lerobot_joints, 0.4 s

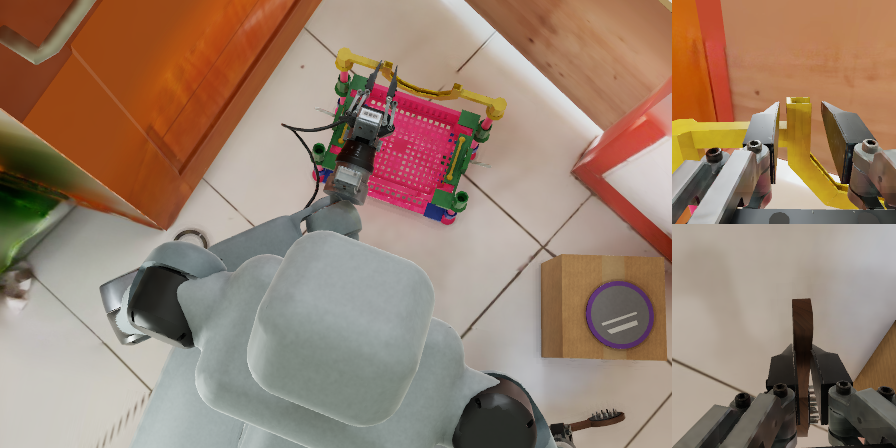R joints -131 38 25 100 -76 -18 -16, 37 -487 75, 36 -23 -90, 81 56 18, 10. L joints 70 -69 11 -103 -8 -8 -46, 503 96 375, 100 5 2, 5 -100 -1, 27. Camera 1 -3 1792, 15 6 -99, 37 -93 0
{"right_j1.pos": -131.3, "right_j2.pos": 38.2, "right_j3.pos": 24.9, "right_j4.pos": 100.2, "right_j5.pos": -75.8, "right_j6.pos": -18.4, "right_j7.pos": -15.9, "right_grip.pos": 10, "left_j1.pos": 70.5, "left_j2.pos": -69.5, "left_j3.pos": 11.3, "left_j4.pos": -102.5, "left_j5.pos": -7.7, "left_j6.pos": -7.7, "left_j7.pos": -46.1, "left_grip.pos": 27}

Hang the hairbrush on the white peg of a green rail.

{"right_j1.pos": -141.9, "right_j2.pos": 32.5, "right_j3.pos": 39.3, "right_j4.pos": 93.8, "right_j5.pos": -52.9, "right_j6.pos": 10.2, "right_j7.pos": 10.3, "right_grip.pos": 0, "left_j1.pos": 70.5, "left_j2.pos": -69.5, "left_j3.pos": 11.3, "left_j4.pos": -102.5, "left_j5.pos": -7.7, "left_j6.pos": -7.7, "left_j7.pos": -46.1, "left_grip.pos": 27}
